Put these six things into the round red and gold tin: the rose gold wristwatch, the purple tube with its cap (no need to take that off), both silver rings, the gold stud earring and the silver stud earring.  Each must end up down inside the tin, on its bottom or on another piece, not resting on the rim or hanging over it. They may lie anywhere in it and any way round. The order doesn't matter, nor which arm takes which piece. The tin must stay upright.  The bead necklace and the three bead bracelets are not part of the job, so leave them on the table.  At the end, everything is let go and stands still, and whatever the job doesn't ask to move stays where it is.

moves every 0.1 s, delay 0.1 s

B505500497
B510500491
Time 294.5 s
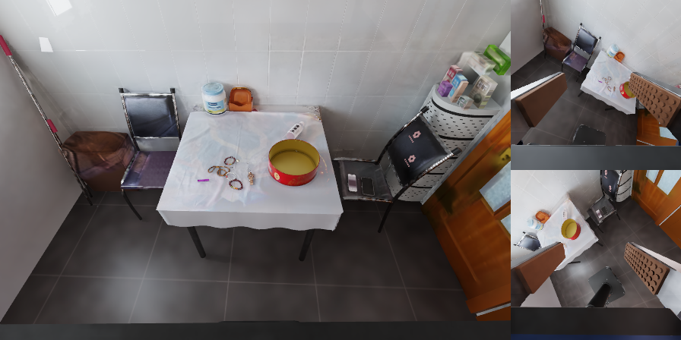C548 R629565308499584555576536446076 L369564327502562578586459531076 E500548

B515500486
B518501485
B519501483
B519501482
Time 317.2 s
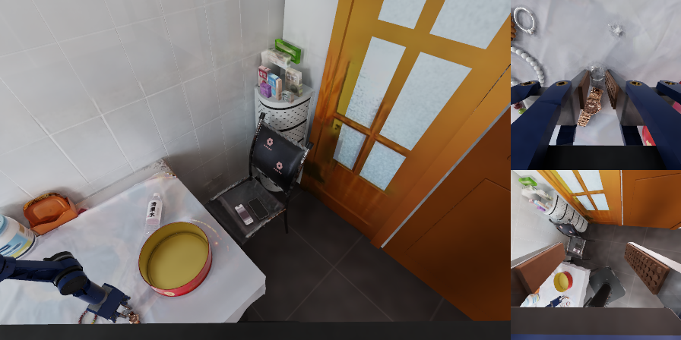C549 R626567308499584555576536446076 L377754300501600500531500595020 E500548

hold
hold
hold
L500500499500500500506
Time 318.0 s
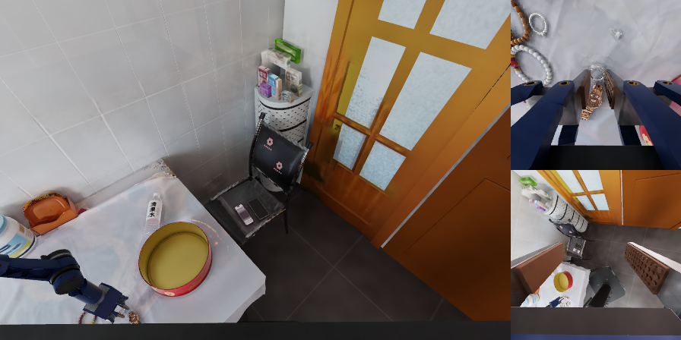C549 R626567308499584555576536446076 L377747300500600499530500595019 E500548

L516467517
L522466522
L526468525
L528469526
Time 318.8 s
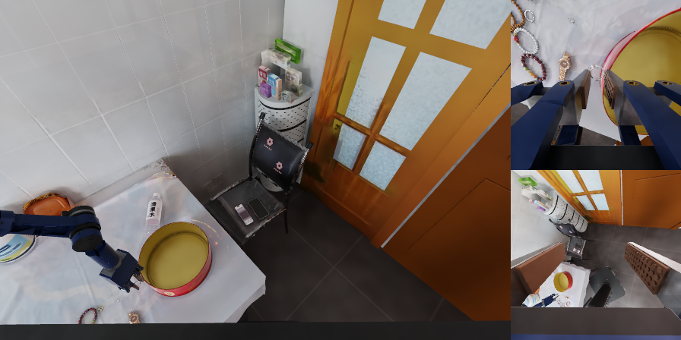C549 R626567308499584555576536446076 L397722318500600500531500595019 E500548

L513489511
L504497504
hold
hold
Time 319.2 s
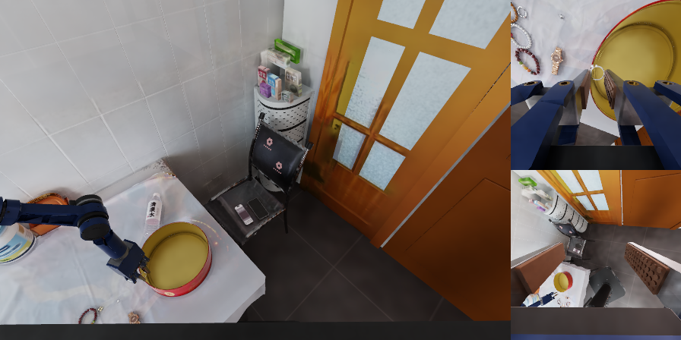C549 R626567308499584555576536446076 L400719321500600500531500595019 E500548

hold
L502504503500501500500
L505509506
L505511507501502500500
L506511507
L506511506500502500500
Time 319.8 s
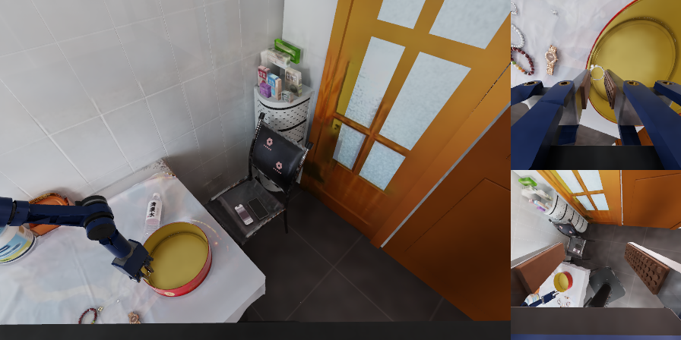C549 R626567308499584555576536446076 L402723324500600501533499594019 E500548

L506511506
L505509505501501500500
L505509505
L506511505501502499500
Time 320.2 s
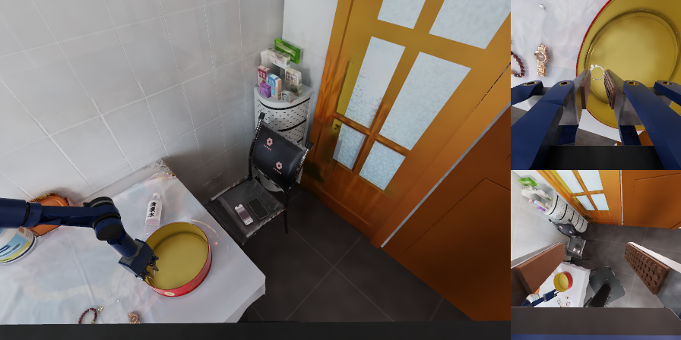C549 R626567308499584555576536446076 L404727326500600502534498594019 E500548

L507511506
L505511505500501500500
L506511505500502500500
L507511505501502500500
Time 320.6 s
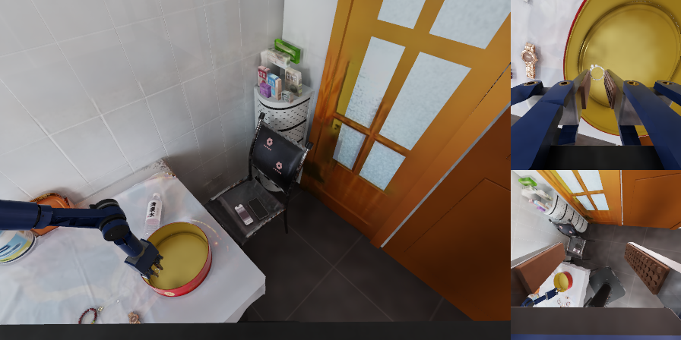C549 R626567308499584555576536446076 L407732329501600503537497593019 E500548

L507511505
L507511505501502500500
L507511506
L507511505500502500500
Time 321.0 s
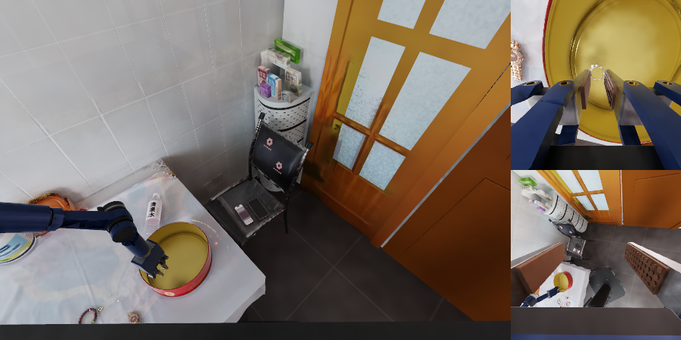C549 R626567308499584555576536446076 L409736331501600504539496592019 E500548

L507510505500502500500
L507509504501502500500
L507510504
L508510504500502499500
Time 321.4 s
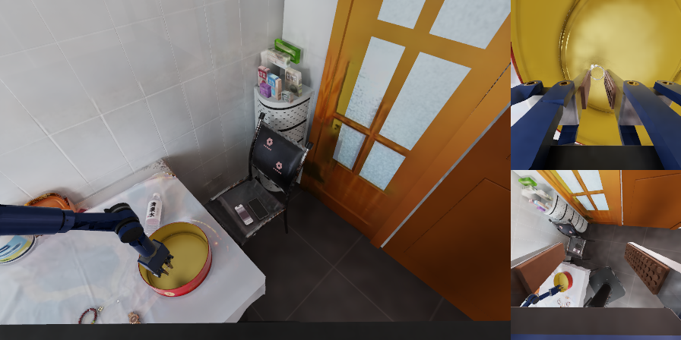C549 R626567308499584555576536446076 L412741333501600505542495591019 E500548

L509511504501502499500
L506508503
L506508502500502500500
L507509504
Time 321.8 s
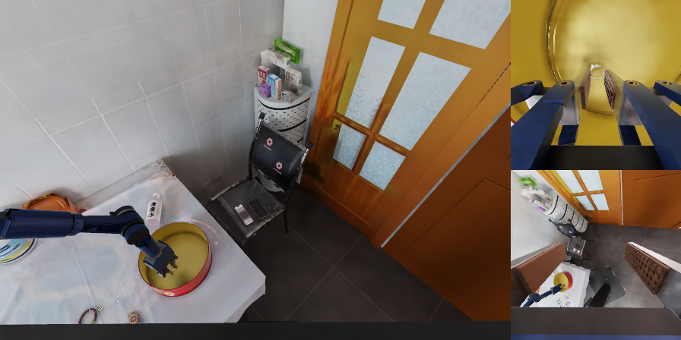C549 R626567308499584555576536446076 L415745335502600506545494589019 E500548

L509509504501501500500
L508509503501502500500
L509510502501502500500
L506507502
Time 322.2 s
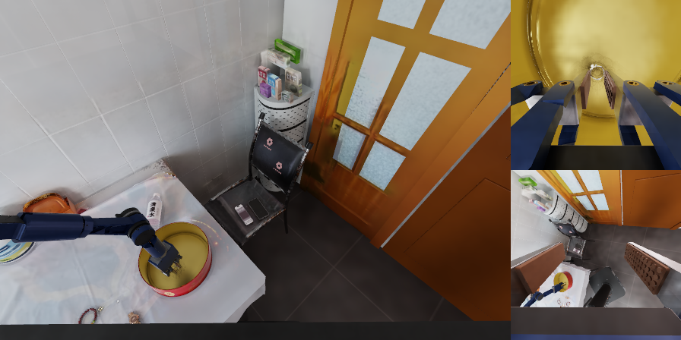C549 R626567308499584555576536446076 L418749337502600507546493588019 E500548

L505505501500502500500
L505506502
L505505501
L504503501
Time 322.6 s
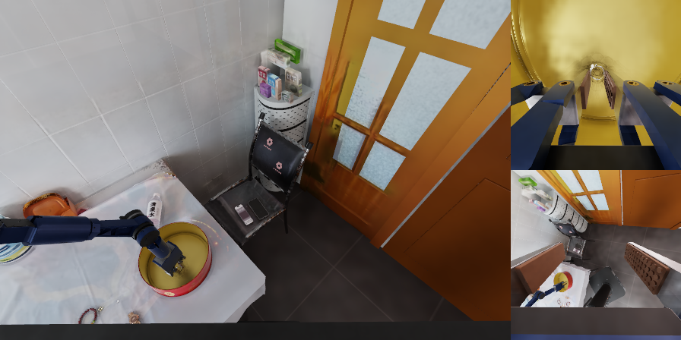C549 R626567308499584555576536446076 L420751338502600507548493587019 E500548

L501501500500501499525
L500500500501501499525
L499500500500500500518
hold
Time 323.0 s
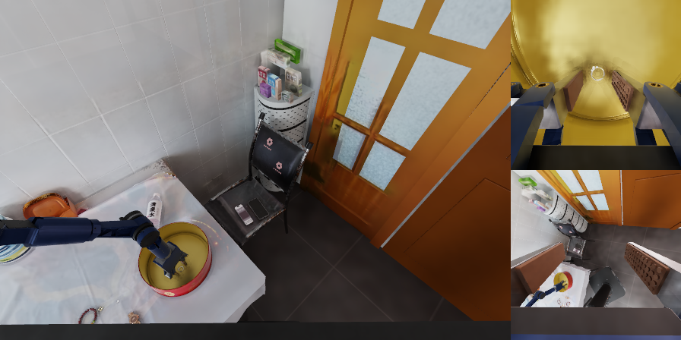C549 R626567308499584555576536446076 L420751338503600508549492587042 E500548

hold
hold
hold
L500491500
L500482500
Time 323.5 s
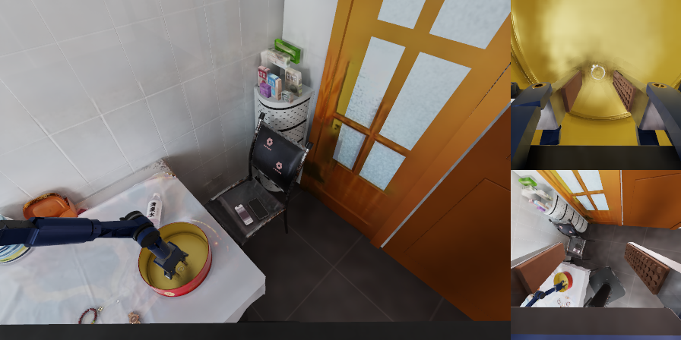C549 R626567308499584555576536446076 L421750337503600507548493587042 E500548

L495471496500502501500
L492463489499504501500
L486460481499506501500
L483460472498506500500
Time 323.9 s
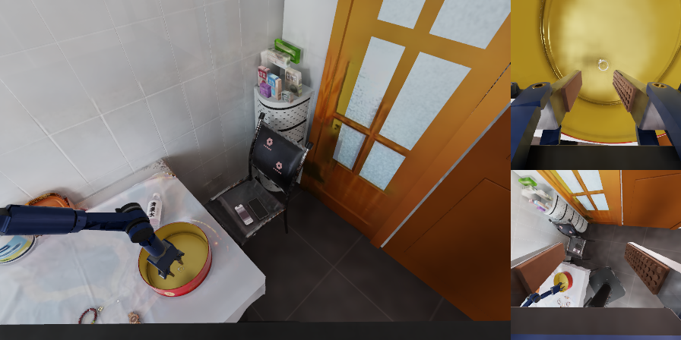C549 R626567308499584555576536446076 L418736332502600506553494585042 E500548

L477462469498505501500
L476464467498504501500
L477466465498505501500
L476468465498505501500
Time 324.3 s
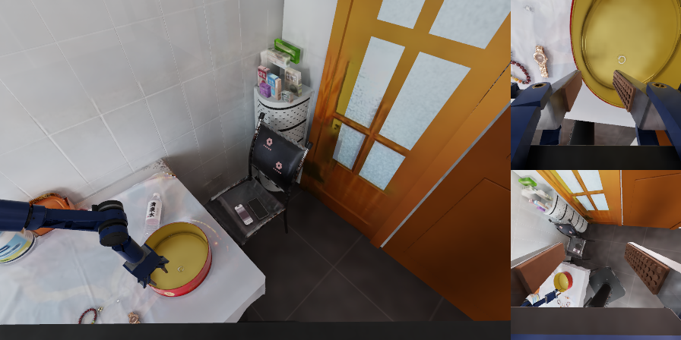C549 R626567308499584555576536446076 L409720317501600502559497580042 E500548

L478472468498505501500
L480477473498505501500
L490488486
L496497496
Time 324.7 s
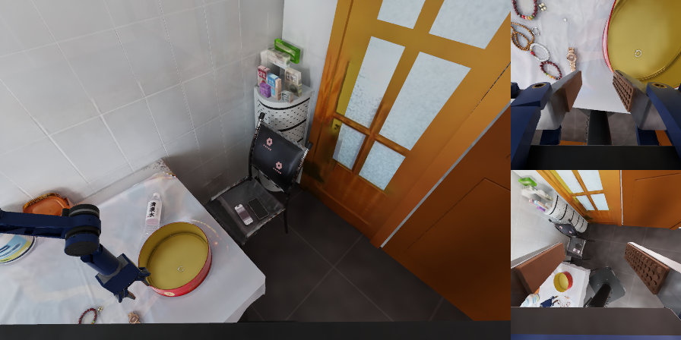C549 R626567308499584555576536446076 L402711306501600500564500577042 E500548

hold
hold
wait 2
L498509499
L493532496501499500500
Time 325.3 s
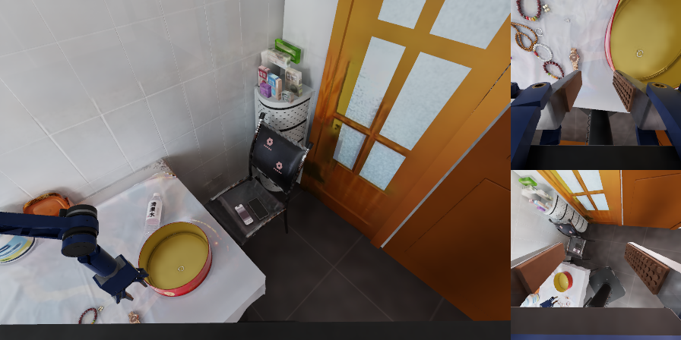C549 R626567308499584555576536446076 L401712306500600500564500577042 E500548

L486557486
L481572471
L481571460
L484560457
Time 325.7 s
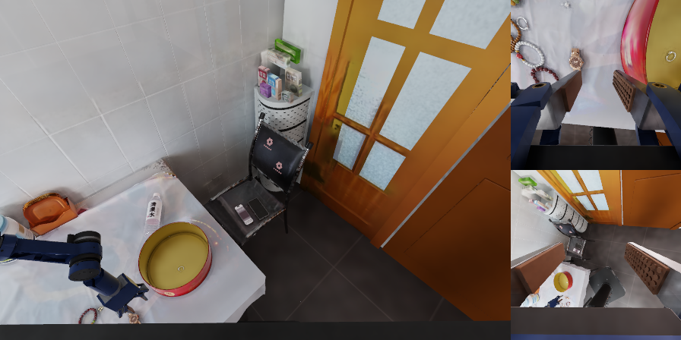C549 R626567308499584555576536446076 L394743295500600501564499577042 E500548

L490537467
L496514485
L500502496
hold
